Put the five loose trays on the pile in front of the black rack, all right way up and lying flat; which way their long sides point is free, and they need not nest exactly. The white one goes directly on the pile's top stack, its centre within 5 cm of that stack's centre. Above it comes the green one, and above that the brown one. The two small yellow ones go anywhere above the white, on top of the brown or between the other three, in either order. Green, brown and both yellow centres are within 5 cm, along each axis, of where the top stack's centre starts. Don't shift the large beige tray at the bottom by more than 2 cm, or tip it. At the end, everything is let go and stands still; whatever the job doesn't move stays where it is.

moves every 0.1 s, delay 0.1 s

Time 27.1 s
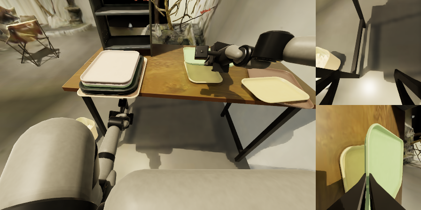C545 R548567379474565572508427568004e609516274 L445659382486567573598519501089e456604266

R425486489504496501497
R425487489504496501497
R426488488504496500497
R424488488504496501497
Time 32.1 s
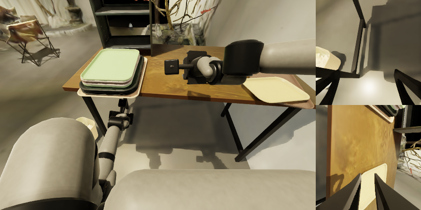C545 R529566360475561575496422562021e604511276 L445659382486567573598519501089e456604266

R575501487500504497500
R575505483499504497500
R574505478499505497500
R573504476499505497500
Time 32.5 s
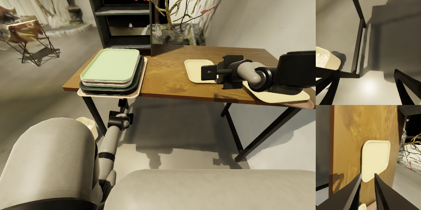C545 R557567355480561577494421561021e611506252 L445659382486567573598519501089e456604266

R573504473499505497500
R573504471499505497500
R573506469499505497500
R570506468499505497500
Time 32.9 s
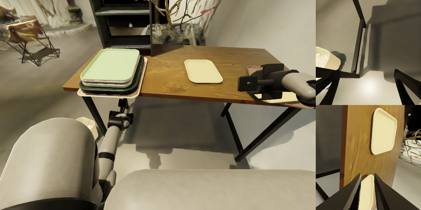C545 R582569345484561577493421561021e610504230 L445659382486567573598519501089e456604266

R567506469499505497500
R563506471499505498500
R556509476500504498500
R550512481500503498500
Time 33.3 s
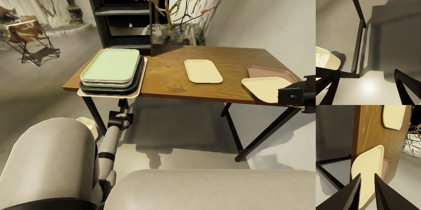C545 R607570334490562578492421561021e607504218 L445659382486567573598519501089e456604266

R530520495
R514524507
R500522512
R496516510
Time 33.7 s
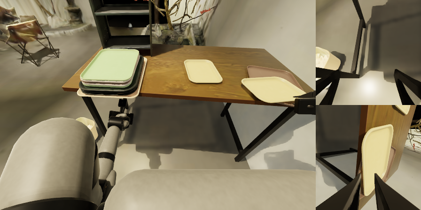C545 R619577333492562578492421561021e608504221 L445659382486567573598519501089e456604266

R501508505
R505504500
R504502499
R504501499
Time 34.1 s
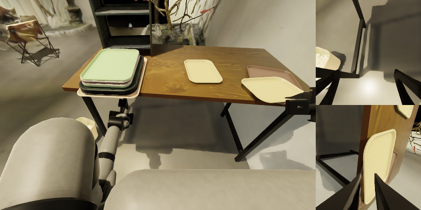C545 R617580335491562578491421561021e609504225 L445659382486567573598519501089e456604266

R503501499
R503501499
R503501499
R502502499
R502501499
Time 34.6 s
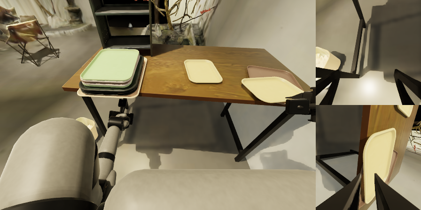C545 R618580335492562578492421561021e609504225 L445659382486567573598519501089e456604266

hold
hold
R499506503
R498512507500501500500
R496516511
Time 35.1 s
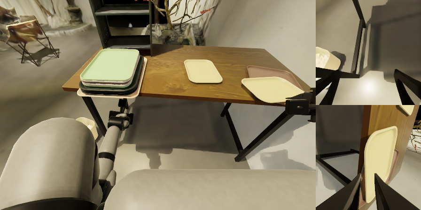C545 R619581336493562578493422562021e609504226 L445659382486567573598519501089e456604266

R493515512
R495512513
R495509514
R496505514
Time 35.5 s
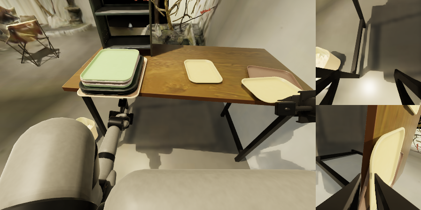C545 R618587340493563577493422563021e611506233 L445659382486567573598519501089e456604266

R496502513
R497499509
R498498505
R499497504501500499479
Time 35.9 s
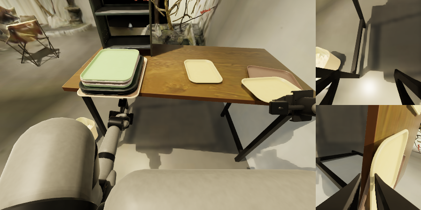C545 R617589342493563577493423563021e612507237 L445659382486567573598519501089e456604266

R499497504501500499479
R498500502500500500492
hold
hold
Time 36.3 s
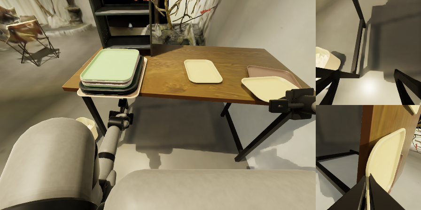C545 R617588344494562578493421561004e612507237 L445659382486567573598519501089e456604266

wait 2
R500492500
R500484500
R492472502500498500497
R487459506501496500497
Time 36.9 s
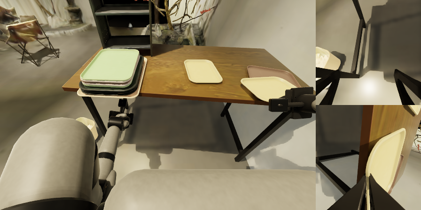C545 R616587343493564577493423564004e612506236 L445659382486567573598519501089e456604266

R469460515503490500497
R454471519503486499497
R440484519501482499497
R431484524501479500497
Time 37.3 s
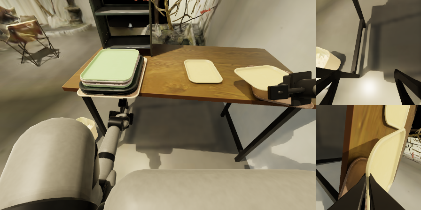C545 R604575348484563576485423561004e611505234 L445659382486567573598519501089e456604266

R430482526502478499497
R431484524502479499497
R431485523501479499497
R432486522501479499497
